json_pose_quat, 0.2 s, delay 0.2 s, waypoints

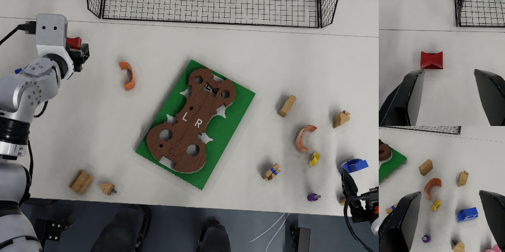R 280 -295 171, 80 31 -51, 36 -93 0, 59. L 423 265 81, 69 8 -72, 14 -99 3, 48. Camera 144 -33 823, 22 5 -97, 21 -98 0
{"right": {"position": [0.280, -0.295, 0.171], "rotation": [0.090, -0.853, -0.159, -0.488], "gripper": 0.059}, "left": {"position": [0.423, 0.265, 0.081], "rotation": [0.012, -0.924, -0.072, -0.375], "gripper": 0.048}}

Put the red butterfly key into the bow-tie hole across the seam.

{"right": {"position": [0.280, -0.294, 0.170], "rotation": [0.089, -0.854, -0.158, -0.488], "gripper": 0.060}, "left": {"position": [0.421, 0.281, 0.081], "rotation": [0.019, -0.923, -0.074, -0.376]}}
